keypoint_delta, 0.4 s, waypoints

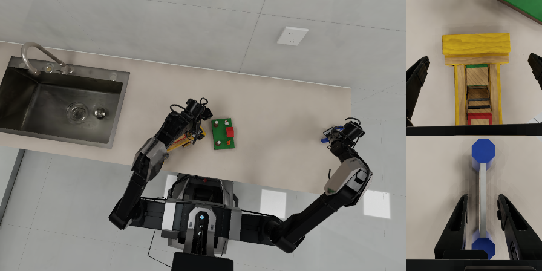R 665 914 175, 50 77 40, 62 0 -79, 31. L -36 840 201, 26 95 16, 52 0 -85, 104. Camera 950, -1 98 19, 100 1 0

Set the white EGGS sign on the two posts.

R503511501494501505501501499 L500500501502499495497501502
